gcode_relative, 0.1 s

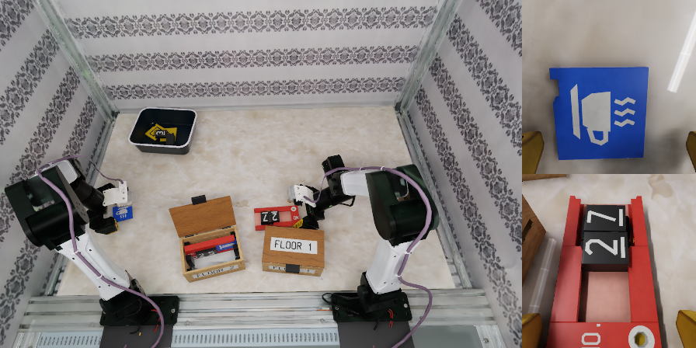R 269 -120 27, -5 77 -64, 100 8 1, 82. L 284 439 17, 2 -22 -98, -97 -26 4, 90. Camera -167 -41 893, 56 2 -83, -1 -100 -3

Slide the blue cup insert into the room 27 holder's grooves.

T1 G91 G1 X0.0 Y0.0 Z0.0 A0.0 B0.0 C0.0 S82.2
T2 G91 G1 X0.0 Y0.0 Z0.0 A0.0 B0.0 C0.0 S89.7
